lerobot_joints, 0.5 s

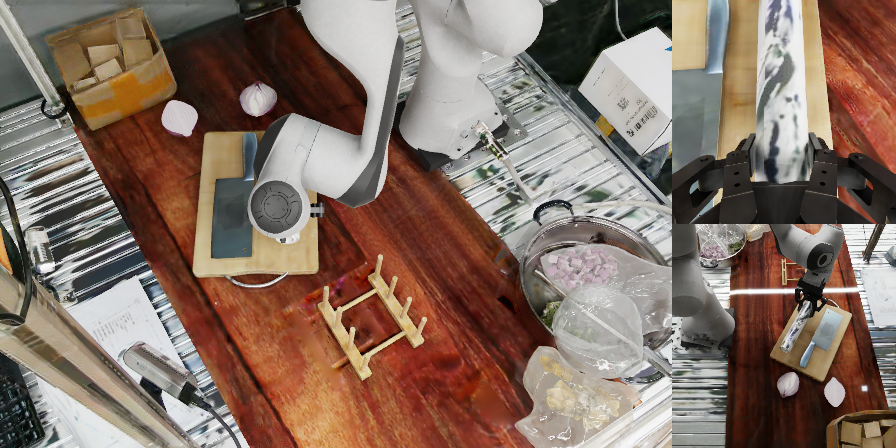R joints 16 16 1 -143 -29 133 115, 371 51 64, -23 -43 -87, -88 47 -1, 42. Camera 578 556 1000, -25 -41 -88, -87 49 2
{"j1.pos": 15.8, "j2.pos": 15.8, "j3.pos": 1.1, "j4.pos": -142.6, "j5.pos": -28.7, "j6.pos": 133.2, "j7.pos": 114.6, "grip.pos": 49}

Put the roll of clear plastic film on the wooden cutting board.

{"j1.pos": 15.8, "j2.pos": 18.6, "j3.pos": 0.3, "j4.pos": -141.4, "j5.pos": -29.9, "j6.pos": 134.7, "j7.pos": 115.1, "grip.pos": 3}
